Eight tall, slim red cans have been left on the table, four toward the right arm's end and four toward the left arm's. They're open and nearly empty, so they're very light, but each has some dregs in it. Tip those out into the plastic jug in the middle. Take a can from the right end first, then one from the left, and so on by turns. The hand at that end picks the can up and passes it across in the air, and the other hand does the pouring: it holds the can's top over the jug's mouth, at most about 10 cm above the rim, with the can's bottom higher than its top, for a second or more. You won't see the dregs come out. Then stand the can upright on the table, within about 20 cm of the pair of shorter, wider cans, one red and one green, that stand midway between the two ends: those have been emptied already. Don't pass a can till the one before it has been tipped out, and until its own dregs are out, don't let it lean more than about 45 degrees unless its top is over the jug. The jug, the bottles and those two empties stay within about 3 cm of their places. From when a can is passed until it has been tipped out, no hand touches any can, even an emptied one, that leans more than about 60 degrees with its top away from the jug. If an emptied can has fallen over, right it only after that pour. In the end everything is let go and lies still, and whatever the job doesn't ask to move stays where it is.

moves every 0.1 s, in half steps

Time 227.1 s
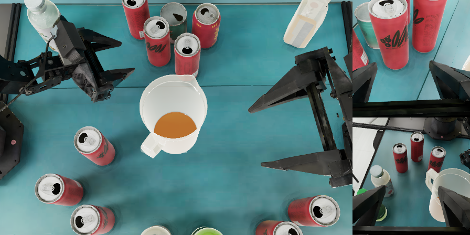C573 R524608275415551488486500599064 L471670334583540540542503409064

L474478450493510512500
L468474448493510514500
L464466437493514516500
L475480452495510514500
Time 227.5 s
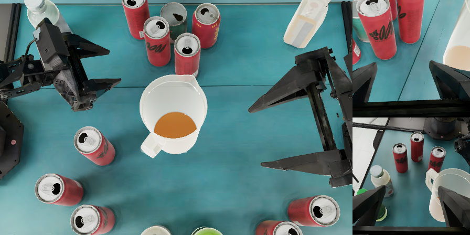C573 R524608275415551488486500599064 L465662324582546533536503407064

L473480454495510514500
L470476448493512516500
L466468437493516518500
L477478454495512514500
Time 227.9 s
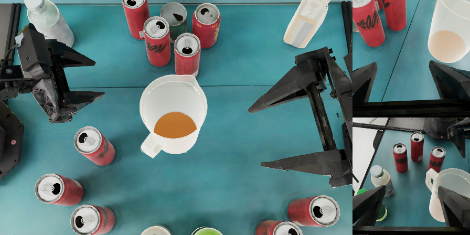C573 R524608275415551488486500599064 L458657315581553525529502404064

L481472455495514512500
L478466450495516514500
L472458438495520516500
L481470455497516512500
